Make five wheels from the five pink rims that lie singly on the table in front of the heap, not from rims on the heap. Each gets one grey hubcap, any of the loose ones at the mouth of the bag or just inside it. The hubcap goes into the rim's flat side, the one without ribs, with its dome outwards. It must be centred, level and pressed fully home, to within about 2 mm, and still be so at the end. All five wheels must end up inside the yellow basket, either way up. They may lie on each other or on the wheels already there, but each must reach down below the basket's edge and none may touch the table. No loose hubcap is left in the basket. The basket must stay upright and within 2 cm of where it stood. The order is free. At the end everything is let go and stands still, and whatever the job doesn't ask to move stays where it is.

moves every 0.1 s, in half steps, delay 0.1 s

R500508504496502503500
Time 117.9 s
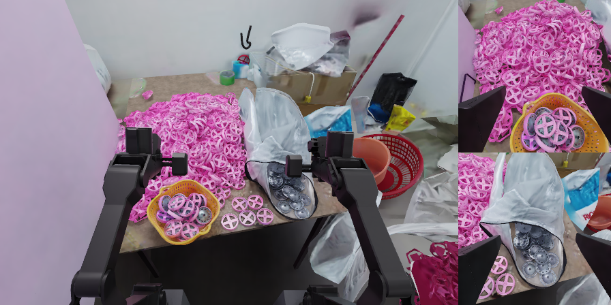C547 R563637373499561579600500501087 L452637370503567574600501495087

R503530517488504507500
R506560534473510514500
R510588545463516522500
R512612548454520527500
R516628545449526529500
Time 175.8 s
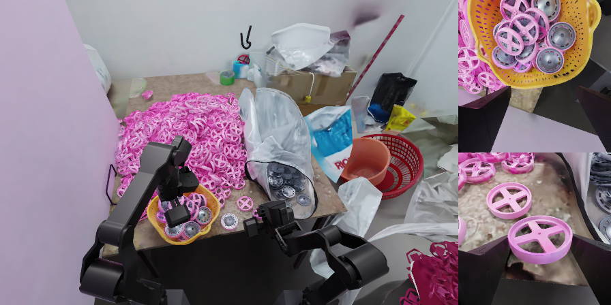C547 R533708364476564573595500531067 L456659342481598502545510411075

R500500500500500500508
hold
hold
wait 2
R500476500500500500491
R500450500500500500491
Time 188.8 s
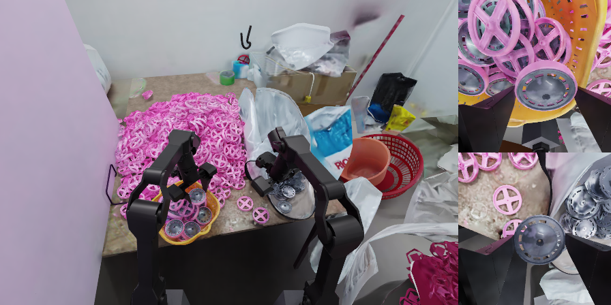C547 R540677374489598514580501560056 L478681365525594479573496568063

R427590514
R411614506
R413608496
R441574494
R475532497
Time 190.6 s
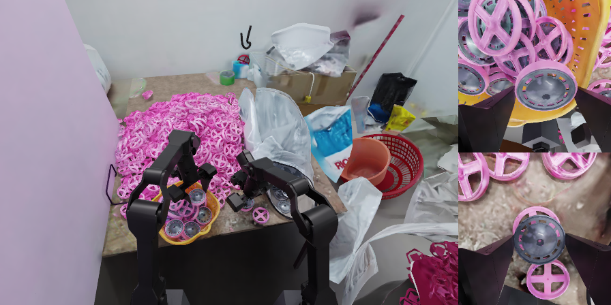C547 R520703375489598514580500561056 L478681364525594478573497569063

R493514505 L500508500
R496516503 L500508500
R500512500 L500510500
R503506499 L500508500
R501502498500500500514 L500508500
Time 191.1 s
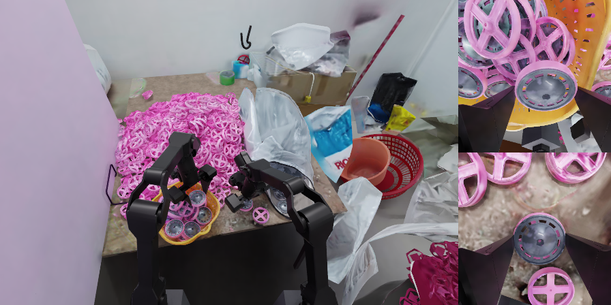C547 R519706376489598514580500561056 L478683364525594478573497569063

R501502498500500500508 L500508500
R500488500 L500508500
R501478498 L500508500
R500474500 L500506500
R500486500500500500460 L500508500
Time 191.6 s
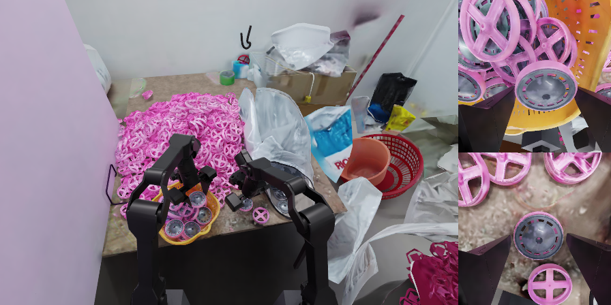C547 R519703375489598514580500561064 L478685364525594478573497569063

R502498501500500500460 L500508500
R502500501500500500463 L502508501
R500500500500500500484 L500508500
R498500499500500500505 L501512498
L500514500
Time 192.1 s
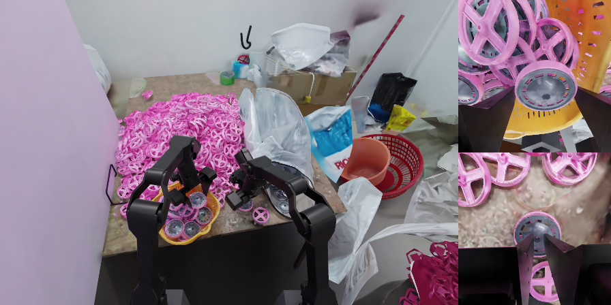C547 R519702376489598514580500560011 L478687364525594478573497569063

R500512500 L502508501
R499524502
R500520500
R500516500 L500500500500500500514
R501516498 L500502500500500500512
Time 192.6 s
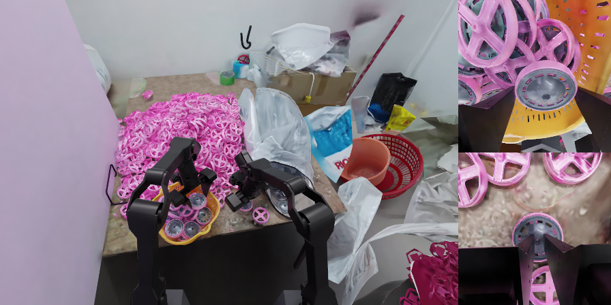C547 R519705376489598515580500560010 L478688364525594478573497569065

R501514498 L500500500500500500508
R501508498
R501482498500500500513 L500476500500500500505
R501456498500500500513 L501450503
R541440498498516499540 L540436510506514496500
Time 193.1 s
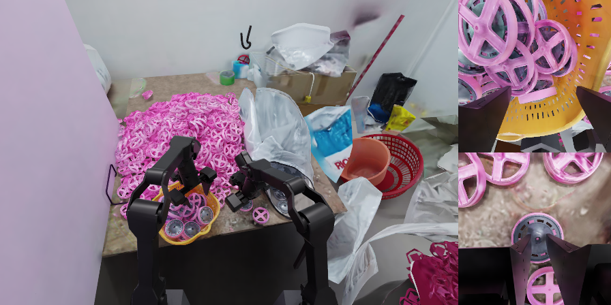C547 R519704376489598515580500560021 L478686365525594479573496569074

R583434498498532499540 L580436518511528492500
R565462498500524500532 L561462512516566485500
R521488497500508500510 L521488503521598484500
R496502498 L497502501514568489500
L500500500504524497500
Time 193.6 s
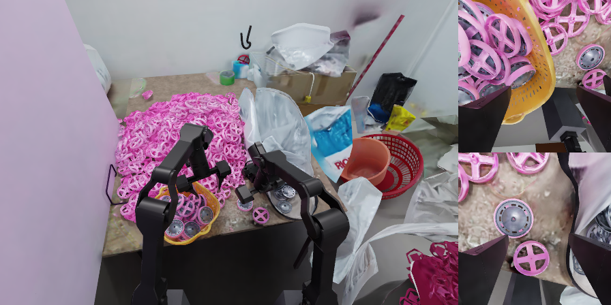C547 R529694376492598516587499549069 L487676366525594477595482527074

hold
hold
hold
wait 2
R519504502500502500500
R566516505500508500500
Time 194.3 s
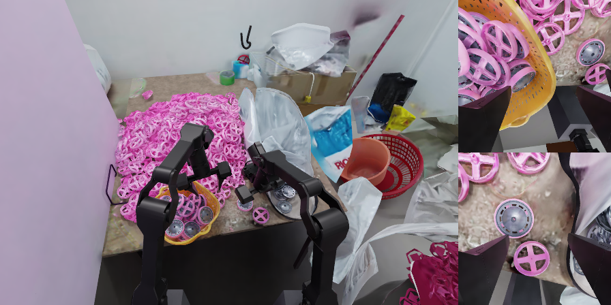C547 R529694376492598516587499548068 L488676366524594477595481523074

R620532504500514500500
R646538497501516498500
R633536486500514500500
R589524485500510500500
R537510491
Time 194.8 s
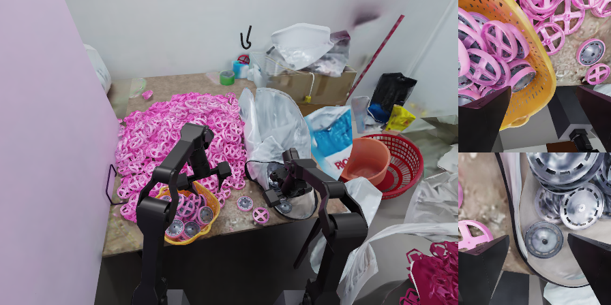C547 R557701375494598516592499539068 L488676366524594477595481523074

R505500498
hold
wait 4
L502500501503504499500
L507504503506510496500
L514508507509520495500
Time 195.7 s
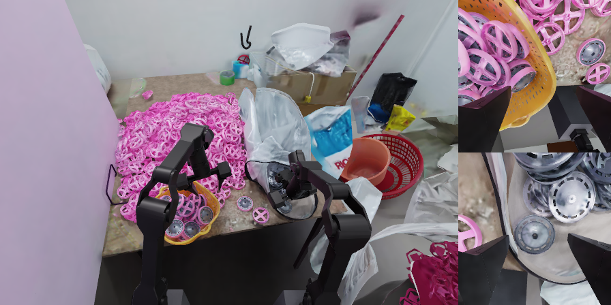C547 R560702374494598517593499538068 L488676366524594477596481522074

L525508512514532494500
L533510514518542491500
L541514517523550489500
L545516517525556490500
L549514517528560489500
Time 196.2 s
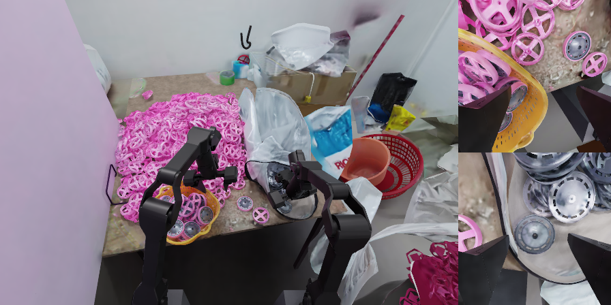C547 R560702374494598517593499538068 L494679369525595483595473486074

L553512519529562490500
L557514516531564491500
L557510514533566491500
L557510512533566491500
L557506512533562491500
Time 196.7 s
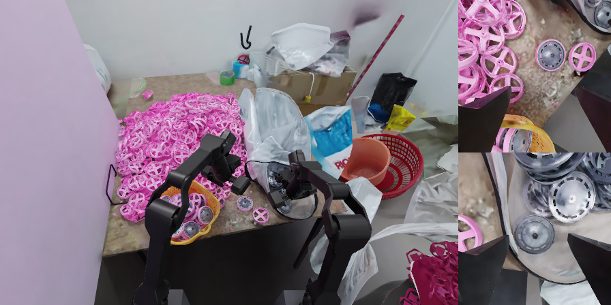C547 R560702374494598517593499538068 L506683373527596493570476432074

L554506508532556493500
L550504506529552494500
L543502503524544496500
L534500503521536497500
L524502501516526499500
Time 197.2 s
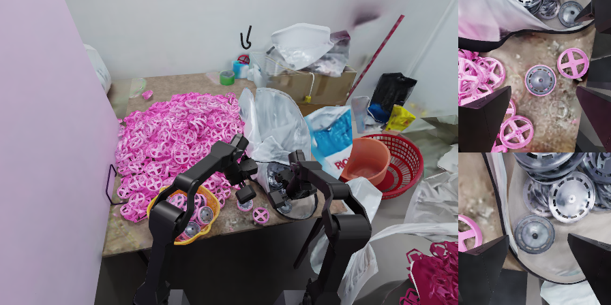C547 R560702374494598517593499538068 L517685375532595503531493405074

L515502501509516500500
L508498502504508500500
L503500499
hold
hold
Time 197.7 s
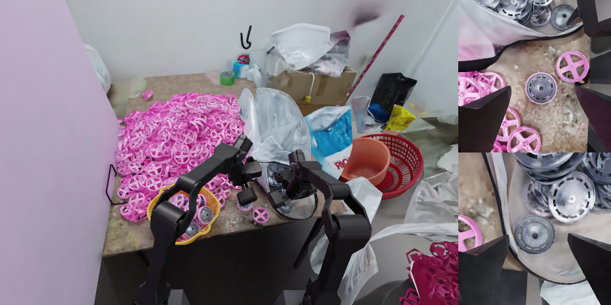C547 R560702374494598517593499538068 L520686376533594505521498402074

hold
hold
R501508498 L499512502
R498514499501500503500 L499524502
R498516499 L503530499
R498516499498500504500 L500530500
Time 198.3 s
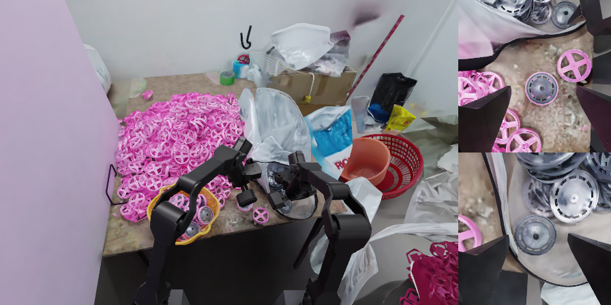C547 R559703374493598517593500538068 L520689376533594505521498402074

R499516497 L500530500
R499516497 L500532500
R498516499501500503500 L503530499
R498512499 L502530501
R500506500 L500530500
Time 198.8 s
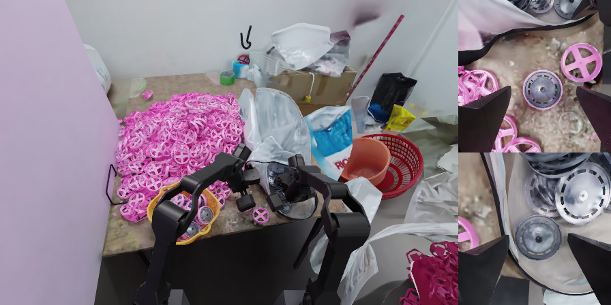C547 R559707374491598517593502538068 L520696376533594506521498402074

R502504501 L501530498
R500506500 L500530500
R500506500 L500532500
R500506500 L500532500
R500506500 L500530500
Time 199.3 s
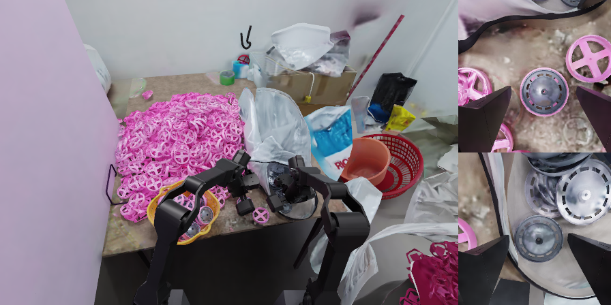C547 R559708374490598517593503538068 L520703376533594506521498402074

R500508500 L500524500
R500510500 L502518501
R501508498 L500514500
L500512500
R500502500498500499484 L500508500
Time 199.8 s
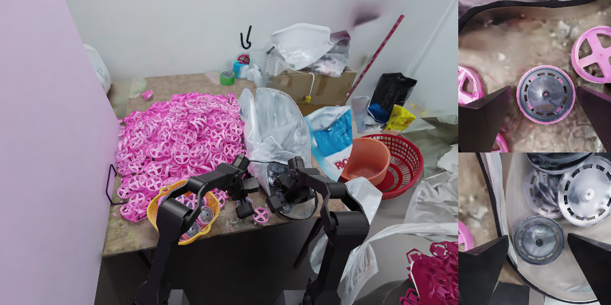C547 R559709374490598517593502538068 L520708376533594506521498402074

R501502498498500499484
R500502500500500500494
hold
hold
hold
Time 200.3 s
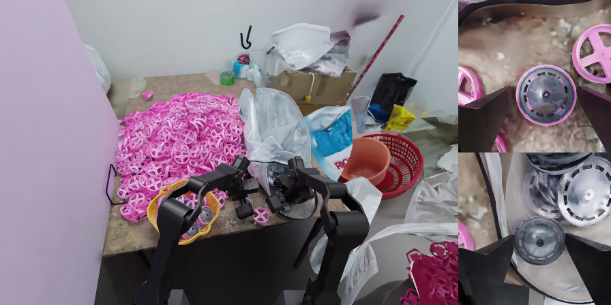C547 R559709374491598517593502538056 L520709376533594505521498402074

R501500498500500500506 L498500499498500499483
L500500500498500499483
L501500498500500500493
hold
hold
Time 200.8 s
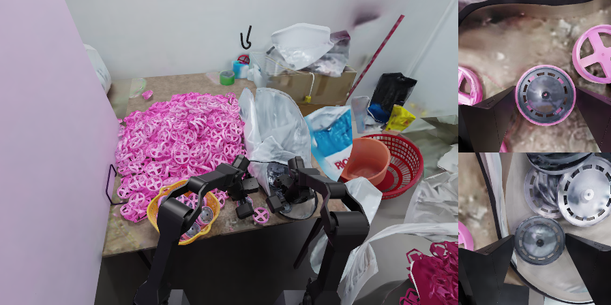C547 R559709374490598518593502538056 L520709376533594505521498402062

hold
L502500501500500500506
hold
R497464496 L500452500
R494430490 L499404502
R476418484501484498500 L499376502502516501500
R457428479502468496500 L499380497500530504500
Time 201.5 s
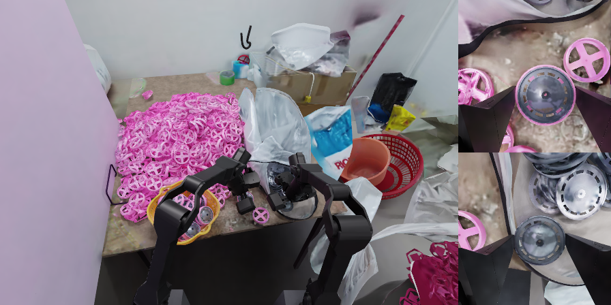C547 R558701372490598516592503539056 L520697376532594504520498402062

R469436485502462496500 L465402476499538506500
R488434497501464498500 L431424454500538504500
R501434503501480498500 L413440445498538504500
R499434502503494499500 L414438443499540502500
R499434502 L414436443499538502500
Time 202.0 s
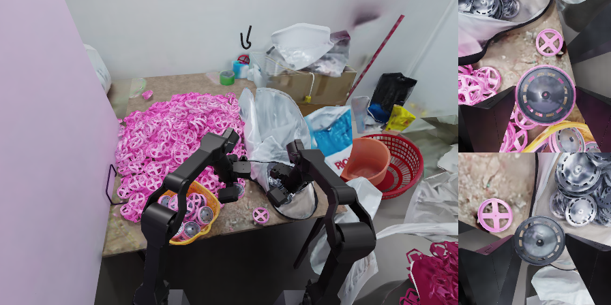C547 R553685370488598514579502561056 L507675368530595494488497401062

R501434503 L414436443500538500500
R501460503 L449460467498524499500
R502484501 L485486490500508500500
hold
hold
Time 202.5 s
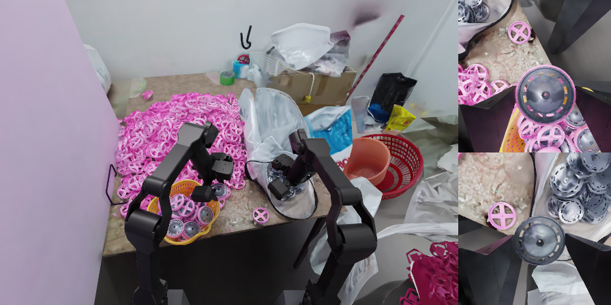C547 R553676371488598514580501560056 L494665360529595487468497405062

hold
hold
R491510500
R469542496
R442578488
R424602473
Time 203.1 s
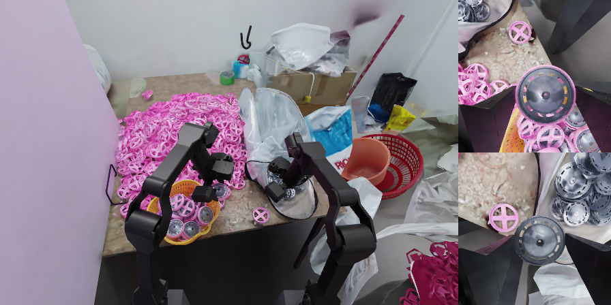C547 R549681370488598514580501560056 L494665361528595487469497405062

R425604462
R441590456
R463558467
R485522486
R496504498
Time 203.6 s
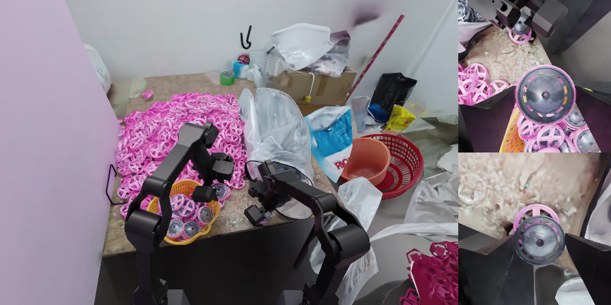C547 R535701361489598514580501560056 L494665361528595487469497405062

hold
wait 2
R498502504501500503500 L492510494498512499500
R495506506502500505500 L486516489499524497500
R495510506 L484518488499526497500
R495510506500498504500 L486518489499524497500
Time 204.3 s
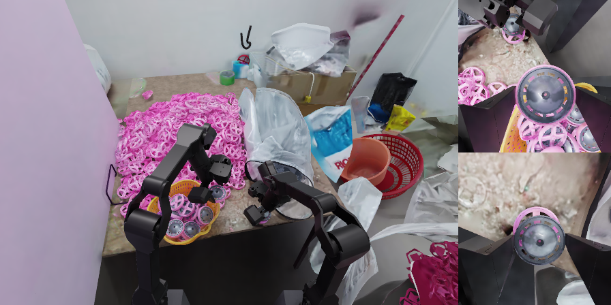C547 R535702362487598516580501560056 L492667360528595484459497409062

R495510506502498505500 L483520490498522499500
R493510505 L483520490498520499500
R496510505 L485518490498512499500
R499510502 L483520490
R502510501 L485518490
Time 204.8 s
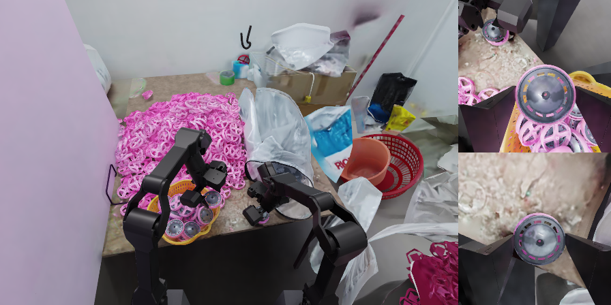C547 R534704363484597516579502561056 L488671357527594479446497416062

R502506501 L485518490
L483520490
L486518489
R498500499499500502514 L483516490
R498500499499500502508 L483518490
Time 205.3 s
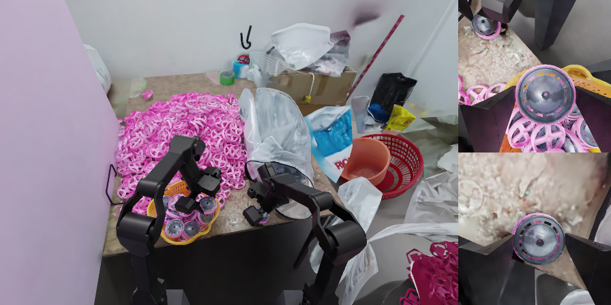C547 R534705363484597516579503561059 L484676354527594479446496416062

L484518492
R500490500500500500495 L485520490
R501480498500500500505 L483520490
R500476500 L485518490
R500486500502500501460 L486518493
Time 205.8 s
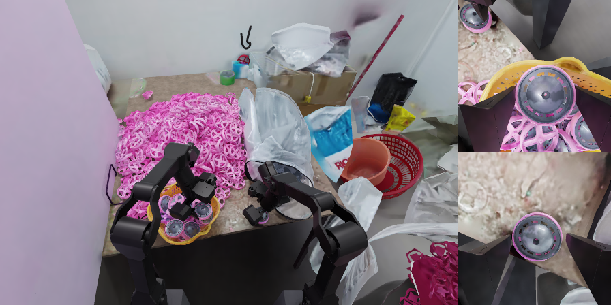C547 R534703363484597516579503561064 L480681352527594479446497416062

R500494500500500500460 L488524492
R503498499500500500461 L490520493
R502498501500500500483 L495522497
R500500500500500500505 L497526501
L500526500
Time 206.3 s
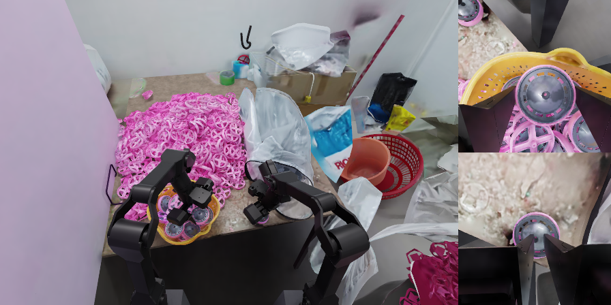C547 R534702363484597516580503560011 L478686350527594479446497416062

L500522500
L500514500
R500512500 L500508500
R500524500
R500520500
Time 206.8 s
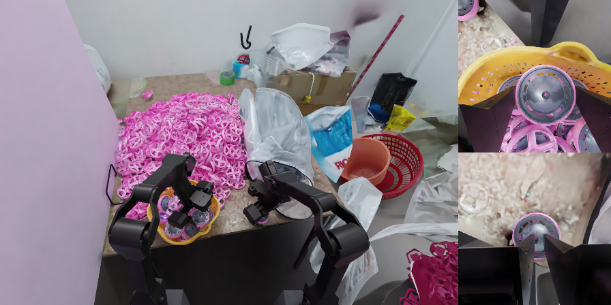C547 R534703363484597516580503560010 L478690350527594479446497416062

R500514500 L500500500500500500514
R500518500 L500500500500500500512
R500514500 L500500500500500500508
R501506498
R502480496498500499513 L502474501500500500505
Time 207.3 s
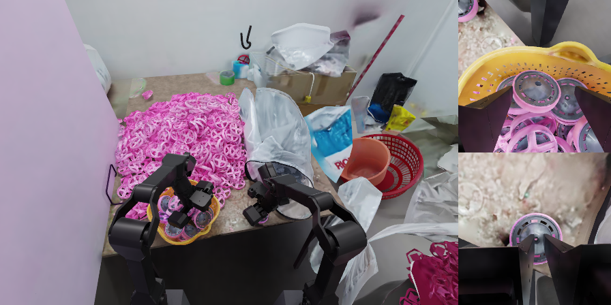C547 R534706364483597518580503560010 L478690350527594479446497416072

R503456495497500501513 L500450500
R541438493499500502540 L539436512509512504500
R581434488502500501540 L577436519518524509500
R603436485501500498537 L601436524523532513500
R599436483500500500516 L599438525520532514500
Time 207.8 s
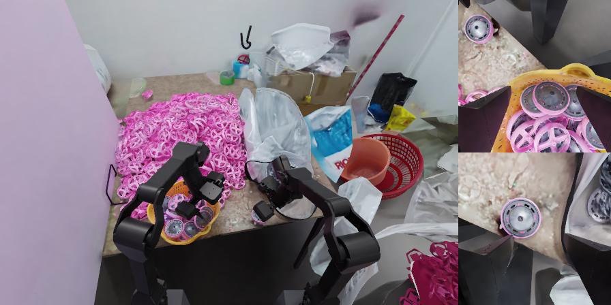C547 R544694362483597516580503560066 L488677353521596484436501423074

R599436483 L596438526523532511500
R600436486 L598436523527532509500
R600436486 L599436525530524501500
R599436483 L598436527531518495500
R559460488 L559462515519510493500
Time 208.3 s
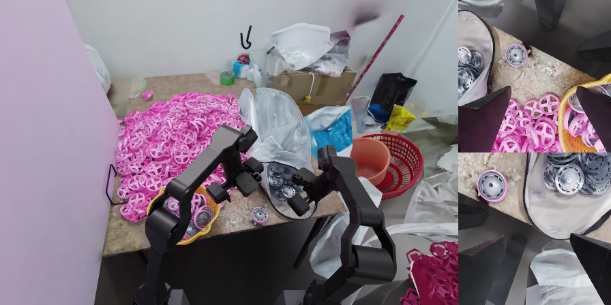C547 R569678358482597517580505560073 L513662360512599502419511443074

R519486498 L520488505505504498500
R496502500
hold
hold
hold
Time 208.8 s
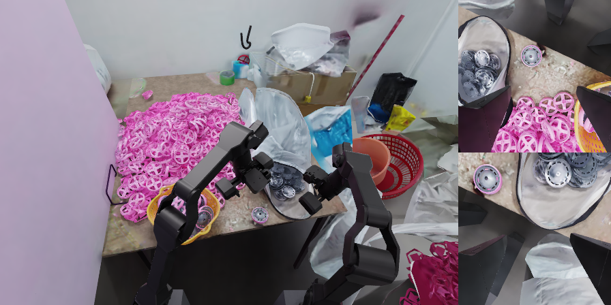C547 R574675358482597517579505561073 L518659362514599507418515446074

hold
L513522506498500504500
L541582520498504513500
L568652528495508524500
L577698524496510531500
L565692507497510530500
L540632499499508520500
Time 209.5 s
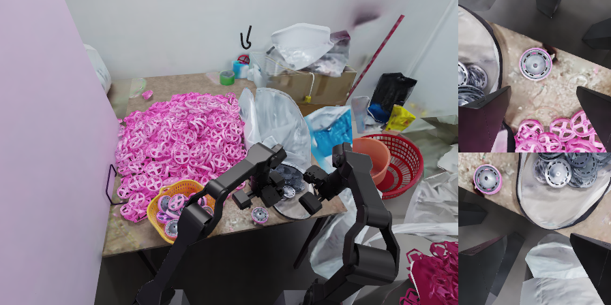C547 R574675358482597517579505561073 L531689366498600503413500451074

L517556497501504507500
L504508502
L497498501
hold
hold
